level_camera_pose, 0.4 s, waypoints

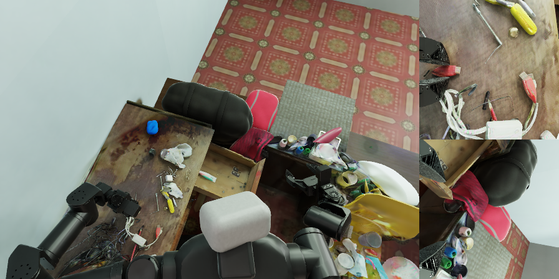R 377 1078 367, -24 59 77, 95 -1 30, 92. L -356 1185 194, 18 98 -10, -48 -1 -88, 19. Camera 1198, -1 91 42, 100 1 0
R594770342476559577595499530092 L411796298518598490452499412019

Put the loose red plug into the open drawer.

L411791299518598490453500412000
